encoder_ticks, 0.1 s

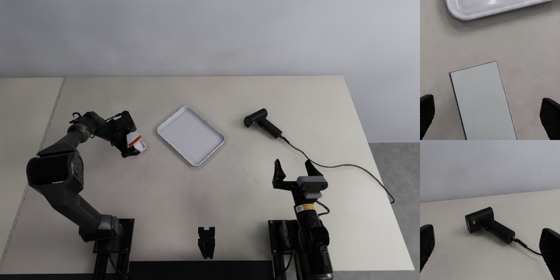R joints 3 2 1 3 12 5, 193 -295 210, 99 8 -13, 6 -98 -17, 100. L joints 9 102 -56 -30 47 89, 334 279 91, 18 -34 -92, -87 -49 1, 99. Camera -116 -29 956, 47 0 -88, 0 -100 0
2086,2068,2057,2083,2181,2106,100,2154,3209,1406,1709,2588,3059,99

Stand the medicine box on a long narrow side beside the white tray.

2086,2068,2057,2083,2181,2106,100,2210,3181,1501,1505,2527,3188,100
